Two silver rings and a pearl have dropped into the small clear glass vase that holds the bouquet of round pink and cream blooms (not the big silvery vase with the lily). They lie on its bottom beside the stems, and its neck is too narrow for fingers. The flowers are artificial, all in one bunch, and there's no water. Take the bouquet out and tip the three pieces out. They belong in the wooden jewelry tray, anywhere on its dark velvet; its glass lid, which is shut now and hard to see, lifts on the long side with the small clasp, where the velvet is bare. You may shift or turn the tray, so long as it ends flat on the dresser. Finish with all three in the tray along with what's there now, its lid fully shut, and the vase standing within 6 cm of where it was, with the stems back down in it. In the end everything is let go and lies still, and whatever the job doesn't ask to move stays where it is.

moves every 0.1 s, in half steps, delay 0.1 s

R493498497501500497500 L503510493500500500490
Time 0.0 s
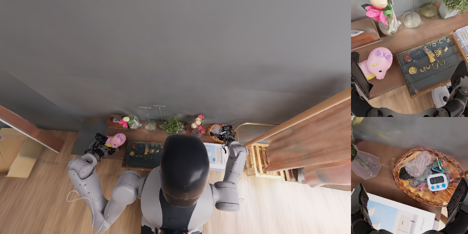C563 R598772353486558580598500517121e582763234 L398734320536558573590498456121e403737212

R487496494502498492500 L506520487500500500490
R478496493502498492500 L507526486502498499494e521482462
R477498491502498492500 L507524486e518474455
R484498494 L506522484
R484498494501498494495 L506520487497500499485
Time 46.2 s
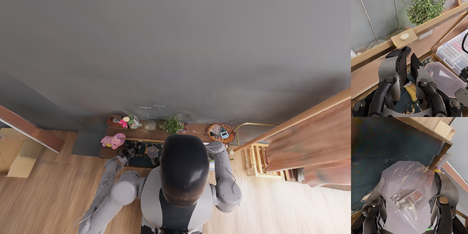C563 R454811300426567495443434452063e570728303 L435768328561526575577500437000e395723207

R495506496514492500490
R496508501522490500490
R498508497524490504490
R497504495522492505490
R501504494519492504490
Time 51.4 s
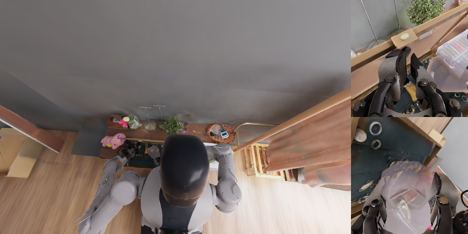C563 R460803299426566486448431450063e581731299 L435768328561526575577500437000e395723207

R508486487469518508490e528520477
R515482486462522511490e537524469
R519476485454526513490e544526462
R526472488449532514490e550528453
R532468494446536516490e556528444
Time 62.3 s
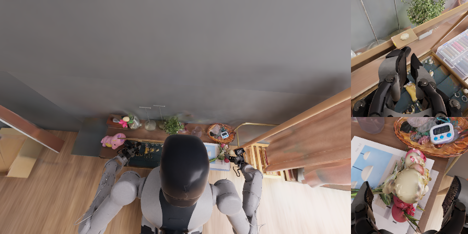C563 R614790316468552579595515529108e598741198 L435768328561526575577500437000e395723207

R501498502500500500460
R501500502500500500460
R501500502500500500460
R500500500500500500460
R500500500500500500460
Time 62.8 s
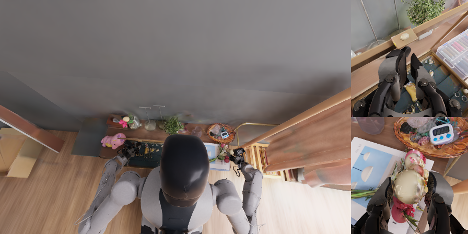C563 R614789316468552579595515529043e598741198 L435768328561526575577500437000e395723207

R500500500500500500463
R500500500500500500466
R500500500500500500466
R500500500500500500466
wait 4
R497500499500504500490e492502495
R489498498498514501490e468512488
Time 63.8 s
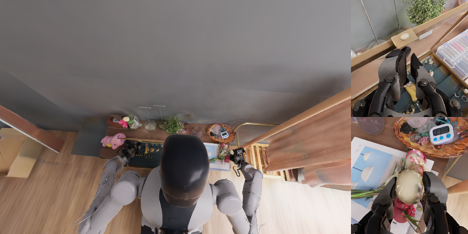C563 R614789316468552579595515528034e596741198 L435768328561526575577500437000e395723207

R477496494495526503490e433522477
R472486490494538506490e405528471
R472472483495546508490e386526472
R475460476495548510490e378518477
R478454474494546513490e385512485
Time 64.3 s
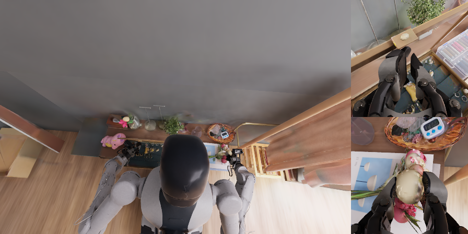C563 R610786314490556582598519499034e579746193 L435768328561526575577500437000e395723207

R484458475498538511490e406504492
R490470481500524507490e437500496
R496488491501510504490e471500500
R501496497
hold
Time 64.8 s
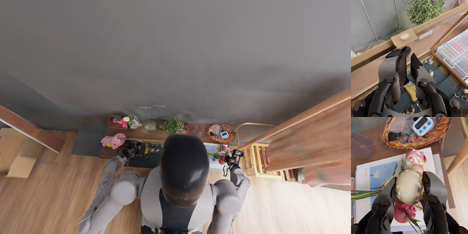C563 R607780309505558581594525477034e563747191 L435768328561526575577500437000e395723207

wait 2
R496492512502498499490e505504504
R482474550509488492490e525516520
R461444597519476478490e554528539
R436414635530464466490e579536558
R410384655538454456490e600536580
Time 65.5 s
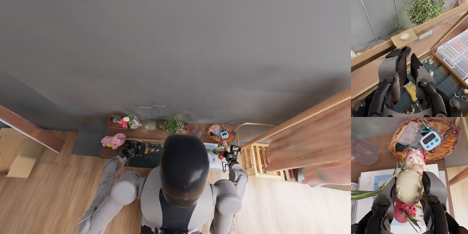C563 R602773322501550586598516489034e570750197 L435768328561526575577500437000e395723207

R384362655544448447490e618528600
R364350639548444438490e628512615
R350352610549442429490e632490621
R346366579549444422490e629464621
R355392549546446420490e622442614
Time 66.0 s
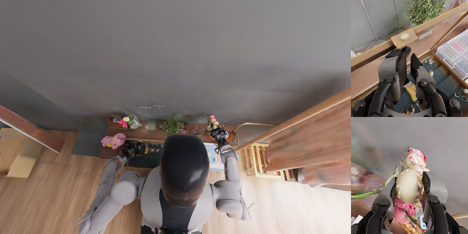C563 R571739355477519595587460529034e597753221 L435768328561526575577500437000e395723207

R378426522542452422490e610424598
R408456505537460425490e593412576
R435484495529468431490e576412558
R461500492522476442490e558420538
R481508493515482457490e541436523
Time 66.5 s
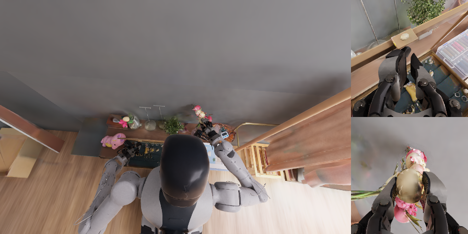C563 R545725359452512587531410530034e620736241 L435768328561526575577500437000e395723207

R495506496509490473490e524458511
R502502499504496488490e510482505
hold
hold
hold
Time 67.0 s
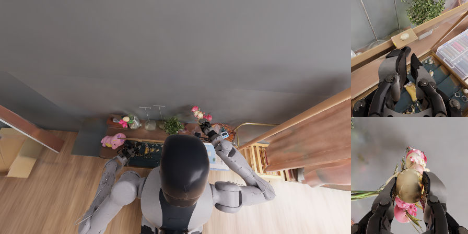C563 R544726358448516584514405527034e625729244 L435768328561526575577500437000e395723207

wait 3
R498510501 L499504491
R497518502499500503490 L500506481498496501500
R494524502 L498510475
R496526501 L499510477498496501500
R497526499 L497510478497496502500
R497526499 L497508478
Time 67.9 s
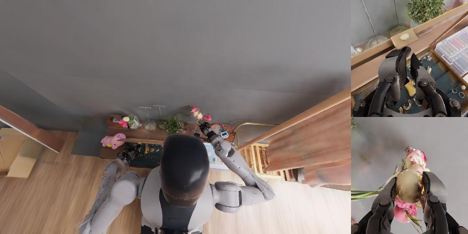C563 R544731359448515584515405526034e625730243 L434769323559527576579500438000e397721203

R497526499 L496510476498496501500
R497526499 L497510478498494501500
R497526499 L499512477
R497526499 L499512477498496501500
R499526498 L497514478496496501500
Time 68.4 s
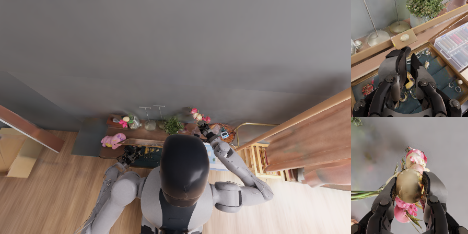C563 R544737359448515584515405526034e624731242 L434772318556529578581501441000e401718199

R499526498 L499512477496496501500
R497526499 L500512478
R499526498 L500512478498496501500
R499526498 L499514479497494502500
R499526498 L499514479
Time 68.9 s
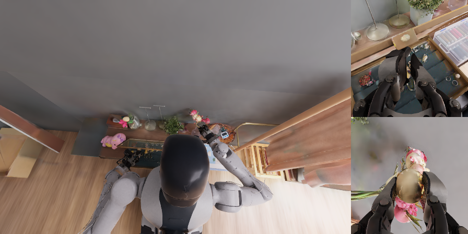C563 R544743359448515584515405526034e623732241 L433775313553532579583500444000e404716195

R498526501 L499514479498496501500
R498526501 L497516478
R497526499 L497518478496496501500
R499526498 L499518479496496501500
R499526498 L499518479497496502500
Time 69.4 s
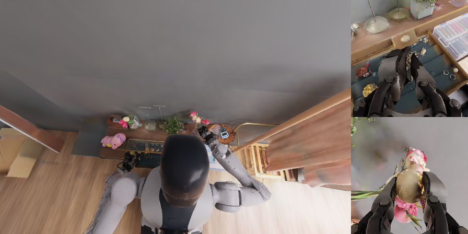C563 R544749359448515584515405527034e622734241 L433779308550534579584500446000e407714192

R497526499 L499518479497496502500
R497526499 L498518482498494501500
R497524499 L498518482498494501500
R499524498 L500520481
R499524498 L500518481496496501500
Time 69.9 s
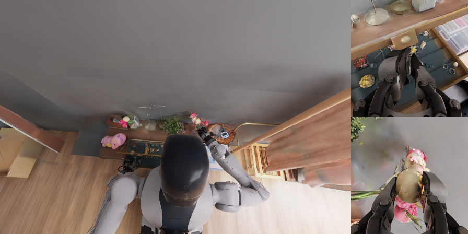C563 R544755359448516584515405527034e621736240 L433783303547536581586501450000e409712190

R497526499 L498520482
R497526499 L498518482498496501500
R497526499 L498520482498496501500
R497526499 L499520484496496501500
R497526499 L499520484497496502500
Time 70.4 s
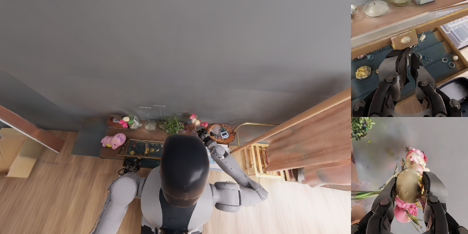C563 R544761359448516584515405527034e620738240 L432788299544538581588500452000e412712189

R498524497 L499520484498496501500e519504492
R498524497 L499522484497496499500e520506494
R497526499 L498520487498494501500
R497526499 L500520488498496501500
R497524499 L501520487497496499500
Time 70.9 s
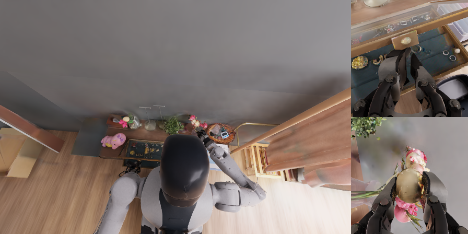C563 R544767359448516584515405527033e618739240 L432793295541541582589501455000e415713188

R496514498 L501520490498496501500
R496506498 L501520490498496501500
R497500499499500503540 L501522490498496501500
R497500499499500503540 L499522491498496501500
R497500499498500501540 L499522491497496499500
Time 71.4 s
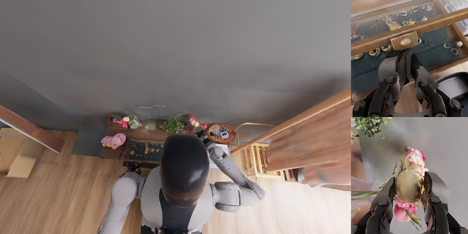C563 R544769359448516584515405527049e617740240 L432799292538543582591501458000e417714187

R497502499498500501525 L499520491498496501500
R498500501500500500511 L500520493498496501500
L502522492498496501500
L502522492498496501500
L502522492497496499500
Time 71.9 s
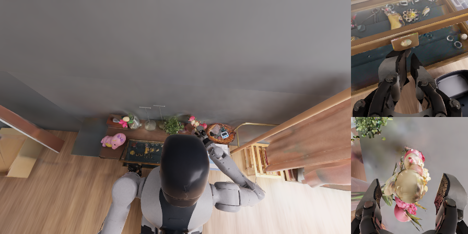C563 R543769359448516584515405527083e617740240 L431804290534545582592501461000e419716187

R506498491 L500522493499496498500
R511496483 L500522493500496500500
R515498478 L500522493500494500500
R515498478 L500522493
R515498476 L501522494
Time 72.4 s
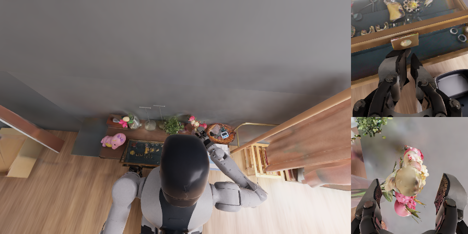C563 R545768356448515584516405527083e619738238 L431810287531546583594500465000e420718188

R515498476 L501522494500496500500
R515498478 L501522494
R515496478 L501524494
R515494478500500500507 L499524496
R515494478499500498507 L499522496
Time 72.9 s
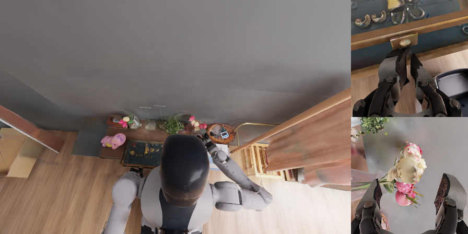C563 R548767351448515584516405527085e623732235 L431816286530547583594500466000e422722189

R512494478499500498509 L501522494
R512490478500500500506 L501522494
R512492478499500498511 L499524496
R513492480499500498508 L499524496
R513490480499500498514 L501522497
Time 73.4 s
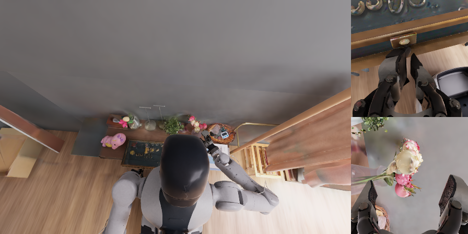C563 R551764346449515584516405527100e627725232 L431822284530547583594500467000e422725191

R513492480499500498510 L501522497
R512490478499498498514 L500522500
R510492479499498498510 L500524500
R506496487499498498506 L498522494
R501500494 L498518489
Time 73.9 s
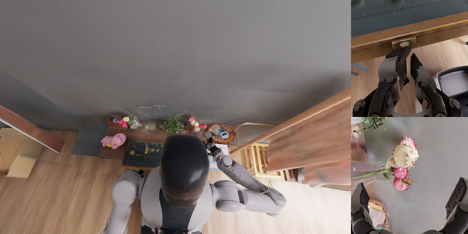C563 R554762341448515584516405527119e630716232 L431828283530546584594500467000e422729193

L496512483
L497506481
L498504487
L499504484500500500514
L498500482501502502507
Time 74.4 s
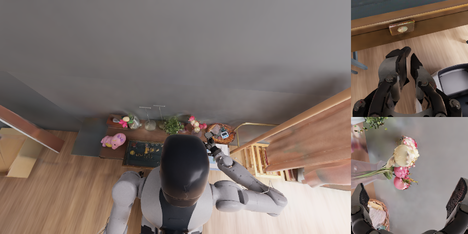C563 R554762341448516584516405527119e631715232 L430830279530546584594500467001e421730194

L497502481
L496500483500500500535
L497500485499500498537
L497500485498500501526
L497498485498500501507
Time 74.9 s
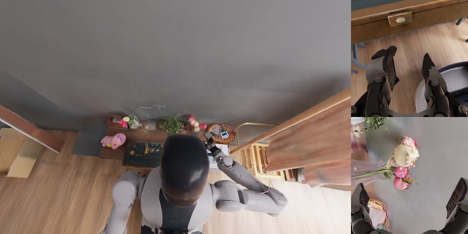C563 R554762341448516584516405527119e631715232 L429830276530546584594500466038e421729193

L498498487500500500540
L498498489500500500540
L496500491500500500527
L496498491500500500508
L496498491
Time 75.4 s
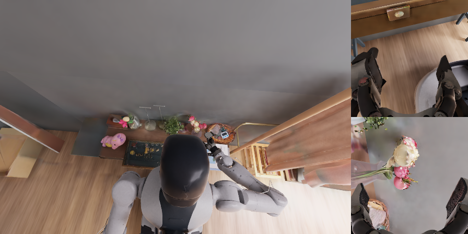C563 R554762341448516584516405527119e631715232 L429829273530546584594500466081e421727193

L499498491
L499498491500500500540
L497498492500500500540
L496500491500500500527
L498500489500500500508
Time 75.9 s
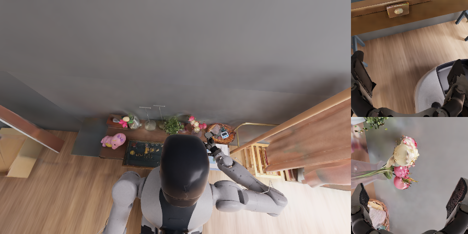C563 R554762341448516584516405527119e631715232 L429829271530546584594500466116e421727192

L498500489
L498500489
L497500492
L499500496
hold
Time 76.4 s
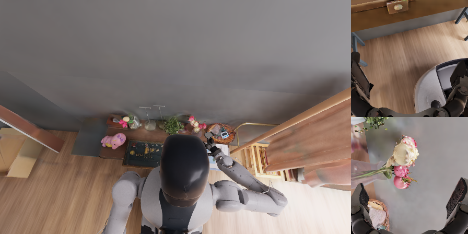C563 R554762341448516584516405527119e631715232 L429828270530546584594500466120e421726192

hold
hold
hold
hold
hold
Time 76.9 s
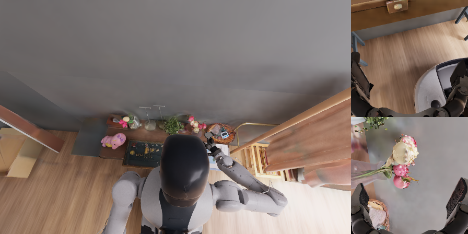C563 R554762341448516584516405527119e631715232 L428828269530546584594500466120e421726192

hold
hold
hold
hold
hold
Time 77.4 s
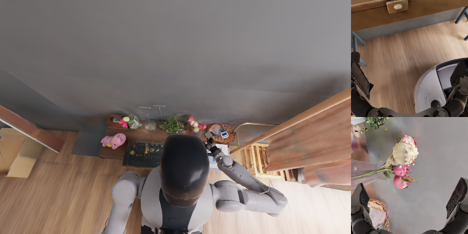C563 R554762341448516584516405527119e631715232 L428828269530546584594500466120e421726192

hold
hold
hold
hold
hold
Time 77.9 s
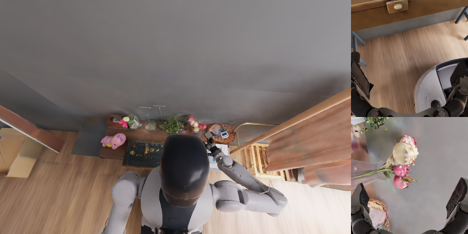C563 R554762341448516584516405527119e631715232 L428828269530546584594500466120e421726192

done
